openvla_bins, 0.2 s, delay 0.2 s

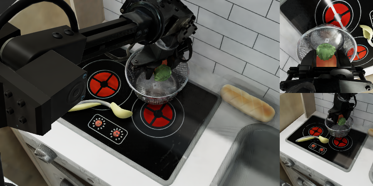R 30 -45 649, -10 34 93, -90 37 -23, 37. Camera 606, 0 -50 -86

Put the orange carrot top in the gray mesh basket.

129 129 132 128 128 128 0
